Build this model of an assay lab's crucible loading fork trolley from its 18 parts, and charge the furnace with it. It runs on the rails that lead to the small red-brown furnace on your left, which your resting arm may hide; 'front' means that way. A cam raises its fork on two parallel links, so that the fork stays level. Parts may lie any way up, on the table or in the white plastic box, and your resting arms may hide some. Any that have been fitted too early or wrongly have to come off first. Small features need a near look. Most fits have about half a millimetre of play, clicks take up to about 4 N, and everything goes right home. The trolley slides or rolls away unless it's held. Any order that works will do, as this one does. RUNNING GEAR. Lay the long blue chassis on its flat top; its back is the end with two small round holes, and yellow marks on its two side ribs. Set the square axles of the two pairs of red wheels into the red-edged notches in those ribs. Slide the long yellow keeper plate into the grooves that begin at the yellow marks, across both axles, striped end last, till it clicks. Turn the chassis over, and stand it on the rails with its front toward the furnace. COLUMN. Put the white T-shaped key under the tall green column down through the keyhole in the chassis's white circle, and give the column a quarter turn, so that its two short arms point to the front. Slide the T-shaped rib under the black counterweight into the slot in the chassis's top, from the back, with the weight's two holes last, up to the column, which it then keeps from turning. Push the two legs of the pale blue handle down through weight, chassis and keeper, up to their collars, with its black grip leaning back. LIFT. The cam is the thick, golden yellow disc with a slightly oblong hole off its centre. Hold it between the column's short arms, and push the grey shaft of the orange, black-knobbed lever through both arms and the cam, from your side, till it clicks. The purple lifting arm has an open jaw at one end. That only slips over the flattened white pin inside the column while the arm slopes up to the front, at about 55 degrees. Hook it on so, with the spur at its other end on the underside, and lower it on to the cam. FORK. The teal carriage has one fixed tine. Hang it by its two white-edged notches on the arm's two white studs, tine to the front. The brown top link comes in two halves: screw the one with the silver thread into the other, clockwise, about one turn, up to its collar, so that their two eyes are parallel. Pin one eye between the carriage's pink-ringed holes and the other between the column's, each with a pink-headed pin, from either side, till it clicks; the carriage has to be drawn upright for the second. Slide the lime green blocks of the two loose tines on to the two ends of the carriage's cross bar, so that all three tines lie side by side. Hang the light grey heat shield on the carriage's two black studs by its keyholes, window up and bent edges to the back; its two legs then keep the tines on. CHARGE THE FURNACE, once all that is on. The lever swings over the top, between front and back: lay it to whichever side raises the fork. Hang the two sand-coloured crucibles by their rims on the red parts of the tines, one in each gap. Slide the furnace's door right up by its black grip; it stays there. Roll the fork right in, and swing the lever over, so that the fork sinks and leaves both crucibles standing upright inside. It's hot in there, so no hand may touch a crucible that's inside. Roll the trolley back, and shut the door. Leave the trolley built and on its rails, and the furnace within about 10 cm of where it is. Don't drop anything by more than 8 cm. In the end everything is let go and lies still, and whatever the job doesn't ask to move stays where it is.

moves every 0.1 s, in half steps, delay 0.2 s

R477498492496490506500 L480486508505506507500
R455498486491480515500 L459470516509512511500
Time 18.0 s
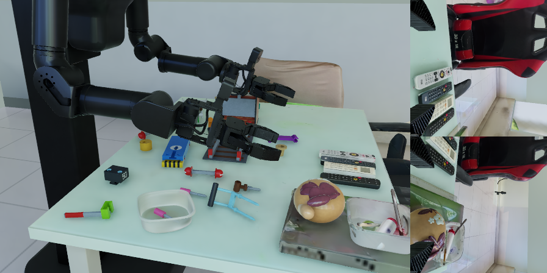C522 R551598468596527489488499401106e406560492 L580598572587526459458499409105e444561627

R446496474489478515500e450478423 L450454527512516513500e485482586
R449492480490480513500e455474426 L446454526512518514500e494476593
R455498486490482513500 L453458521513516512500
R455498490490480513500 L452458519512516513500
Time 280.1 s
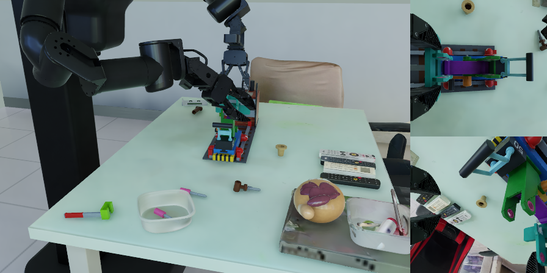C522 R534595525573563526547426548030e418543459 L524598580494595469403501524056e492503666

L500510500
L501512502
L499510503
L501510502
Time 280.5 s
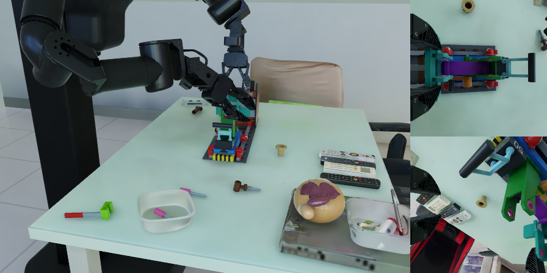C522 R534595525573563526547426548030e418543459 L524601580494595469403501524056e492504665

L502514499
L500512500
L497506499
L500504500
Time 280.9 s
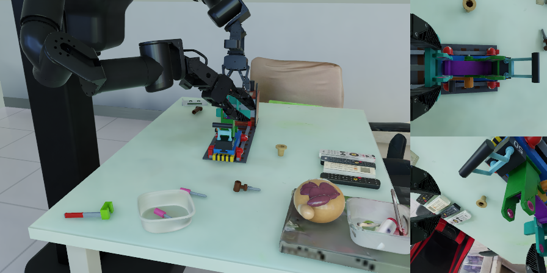C522 R534595525573563526547426548030e418543459 L524603580493595469403501523056e493505665

L500506500
L500508500
L498506501
hold
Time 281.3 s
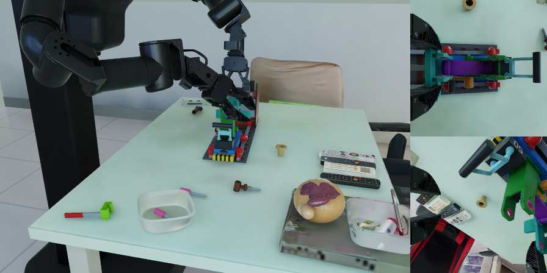C522 R534595525573563526547426548030e418543459 L525604580494595469403501523056e493505665

hold
hold
L500500500500500500516
L500500500500500500516
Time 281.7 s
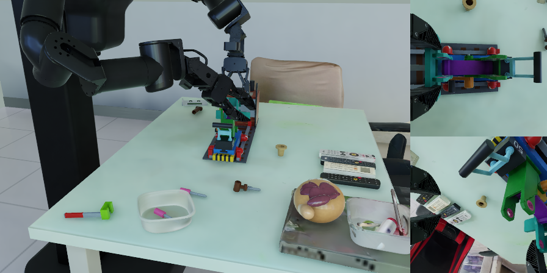C522 R534595525573563526547426548030e418543459 L524604580494595469403501523056e493505664

L500500500500500500514
L500500500500500500506
hold
hold
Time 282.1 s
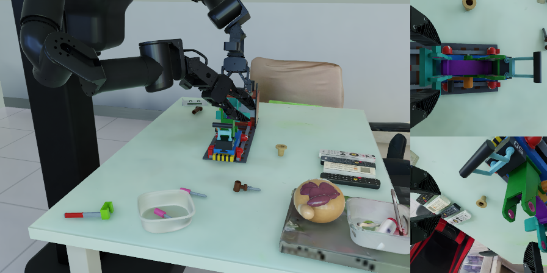C522 R534595525573563526547426548030e418543459 L524604580494595469403501523071e493505665

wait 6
R494510490492494501507 L502474510
R489522478484488502507 L503448518
R487530468479486502506 L499442539502500499470
R487530468479486502500 L487452553504502499470
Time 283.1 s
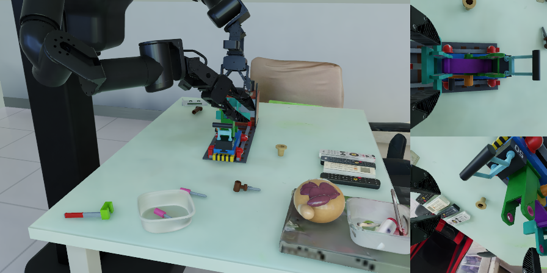C522 R533597523571565526545429554035e418542457 L524600582493595469403500524071e491503667

R486526471482486503500 L482464557506502498478
R489524472482486503500 L476474557506502498492
R490526470479486502500 L473478562507502497500
R489528472479486502500 L472482565508502499500
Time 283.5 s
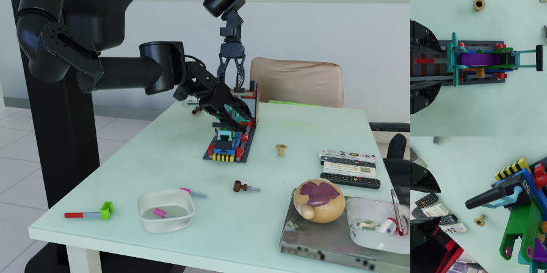C522 R530602518567570524540438567037e419538454 L521592593494596472403501525042e484498675

R486528471481486501500 L472486563506502500500
R486528471481486501500 L471492566506502498500
R486528471481488501500 L469494567506502498500
R487526473481486501500 L467496567506502500500
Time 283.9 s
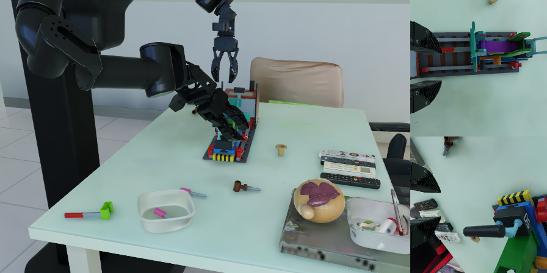C522 R528608512565574520533449579037e420535451 L516589606495597477404502527041e473493682

R487528473480486504500 L467498567506504500500
R488526470480486504500 L468500565506502500500
R488526470481486501500 L467500567506502500500
R487528468481486501500 L467500567508502499500
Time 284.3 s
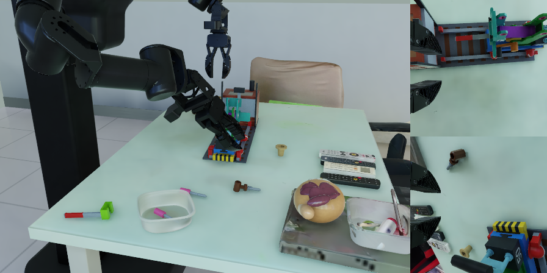C522 R525613507562577517526460588037e420533450 L511589618496598481405502530041e462490687

R486528471482486503500 L467502567508502499500
R487526473481486501500 L466506565506502500500
R489526472479488502500 L468510569507502501500e455462505
R485528474482488503500 L469510568507502501500e462462502
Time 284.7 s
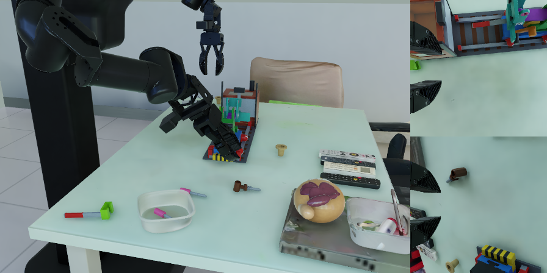C522 R523618501560579512517473595037e421532448 L505589631498599486405502532041e450485690

R490524476484488502500 L474518569508502499500
R488524477484488502500 L475528566507500497500
R489522478486488502500 L472532563506500500500
R489518483488490503500 L472540559506500500500
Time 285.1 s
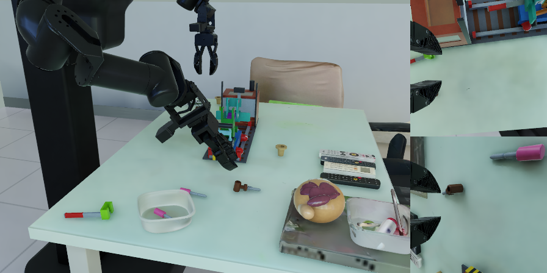C522 R520624495558581506508487599037e422531448 L499593646499600491406502535041e442479691

R491516482488492503500 L476550553506500500500
R494514485489494500500 L475554549505500502500
R495514487491494499500 L478558541505502502500
R493514488492494501500 L480562536
